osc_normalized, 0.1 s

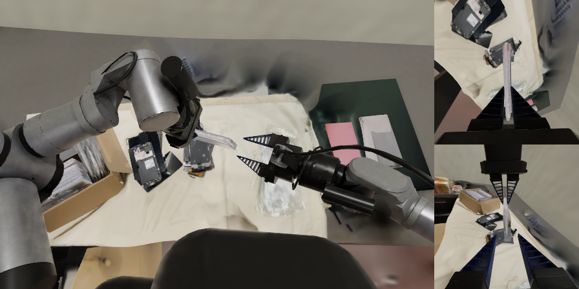R 374 -48 206, 33 91 -26, 94 -28 20, 49. L 406 81 227, 16 -14 -98, 94 -27 20, 17. Camera 146 8 871, 33 2 -94, 6 -100 0

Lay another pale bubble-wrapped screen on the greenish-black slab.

[0.005, 0.012, -0.005, 0.000, 0.000, 0.000, 0.04, -0.008, -0.026, 0.004, -0.002, 0.002, -0.007, 1.00]
